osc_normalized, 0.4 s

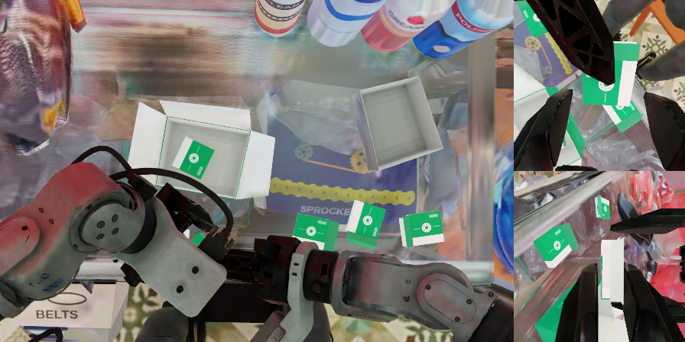R 214 18 104, 3 90 -44, 32 40 86, 13. L 224 43 104, -31 -40 -86, -79 61 0, 55. Camera 301 3 699, 1 -5 -100, 3 -100 5

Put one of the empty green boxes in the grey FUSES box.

[-0.029, -0.116, 0.057, -0.052, -0.006, -0.203, 1.00, 0.068, 0.088, 0.041, 0.000, 0.000, 0.000, -0.37]
